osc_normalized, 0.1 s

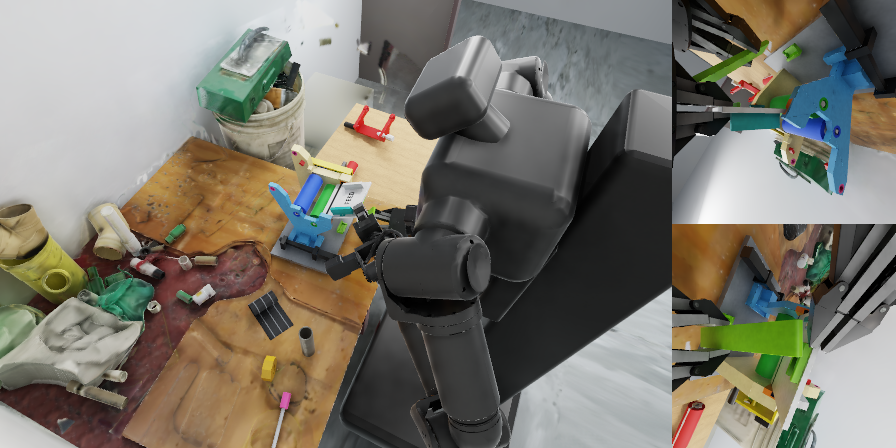R 224 -104 81, 97 15 -20, 21 -91 35, 26. L 223 -55 192, 60 -74 -29, 48 4 88, 6. Camera -1 540 1028, 25 -52 -82, -90 -44 0

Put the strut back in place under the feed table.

[0.006, 0.015, -0.004, 0.110, -0.007, -0.043, 1.00, 0.000, 0.000, 0.000, 0.000, 0.000, 0.000, 1.00]
